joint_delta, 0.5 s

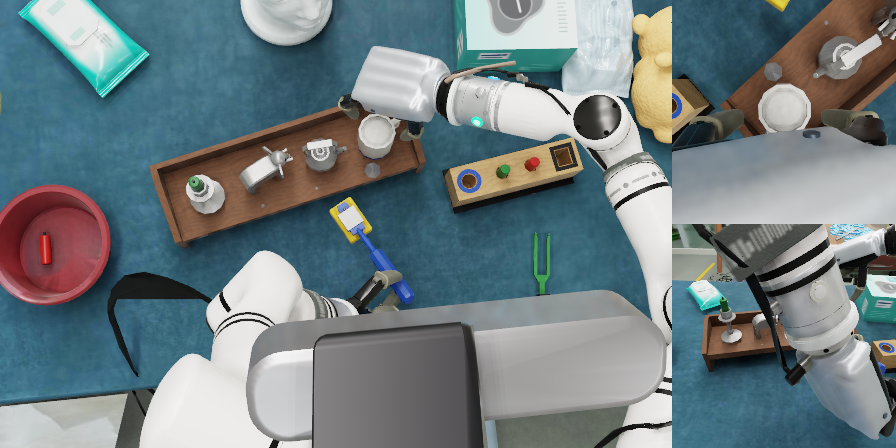R joints 49 -90 68 -47 137 48 99, 486 -107 159, -22 14 -97, 51 86 1, 61, tips -6 59 133, -6 140 139, -13 89 82, -31 89 77, -50 95 73. L joints -145 -88 41 -98 96 48 -276, 275 -106 164, 67 -68 -30, -50 -10 -86, 17, tips -6 74 127, -5 117 135, 6 83 82, 24 84 76, 43 90 74. Camera 210 -16 1111, 15 -2 -99, -12 -99 0

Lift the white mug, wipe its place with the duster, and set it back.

R505458506556503514451506t500500500i500500500 L500500500500500500500483t500500500i500500500r500500500l500500500
